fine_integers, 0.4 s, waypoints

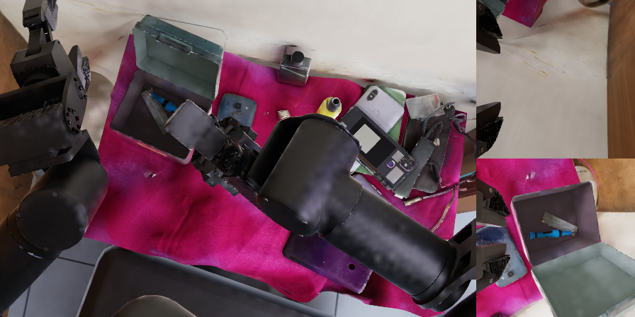R 355 106 106, 28 40 -87, 92 -38 12, 22. L 417 339 262, 68 31 -67, 51 45 73, 62. Camera 200 9 1060, 14 5 -99, 32 -95 0
35480,10554,10575,-23728,-16388,-6998,2202,41737,33887,26163,11294,22054,8659,6174

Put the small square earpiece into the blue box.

33097,849,7643,-27863,-13237,-1891,2250,41758,33862,26167,11315,22042,8660,6182
